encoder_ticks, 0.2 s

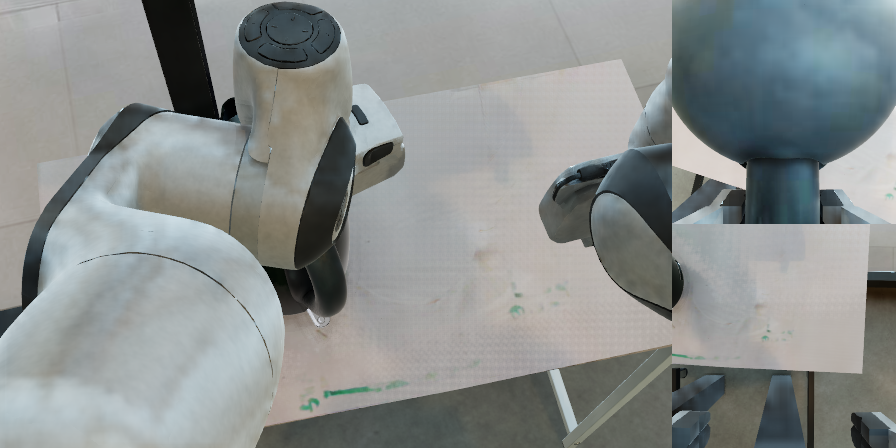R joints 0 -39 0 -159 -1 120 45, 324 -254 300, 0 -1 -100, 0 -100 1, 78. L joints 12 -3 -39 -137 -3 134 6, 433 28 231, 0 1 -100, 25 -97 -1, 36. Camera 61 91 987, 43 -11 -90, -25 -97 0
2047,1600,2044,234,2037,3413,2563,78,2183,2010,1607,487,2018,3575,2111,36

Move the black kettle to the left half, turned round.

2047,1600,2044,234,2037,3413,2563,78,2187,1984,1648,461,1992,3580,2386,0
